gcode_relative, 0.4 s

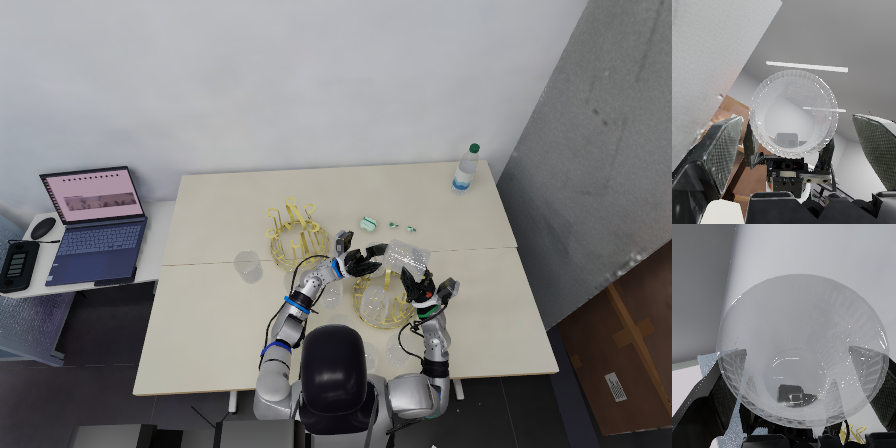R 279 -181 330, 58 34 74, 79 -46 -41, 75. L 303 -123 320, -12 -80 59, -77 45 46, 81. Camera -129 -6 1128, 55 -1 -83, -6 -100 -3

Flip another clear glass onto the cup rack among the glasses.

T1 G91 G1 X0.0 Y0.0 Z0.0 A0.0 B0.0 C0.0 S58.3
T2 G91 G1 X-1.8 Y-12.4 Z9.4 A0.0 B0.0 C0.0 S81.8
